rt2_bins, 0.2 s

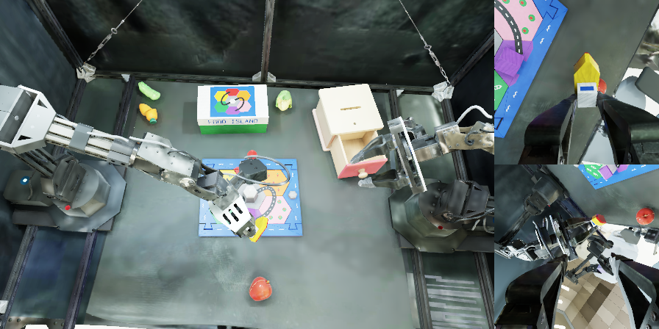R 2 -201 279, -14 84 -52, -63 -48 -61, 45. L -101 18 161, -24 -53 -82, -69 -50 52, 19. Camera -271 19 890, 41 1 -91, 5 -100 1

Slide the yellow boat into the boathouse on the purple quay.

0 128 128 128 128 128 128 61 128 128 118 148 140 145 255
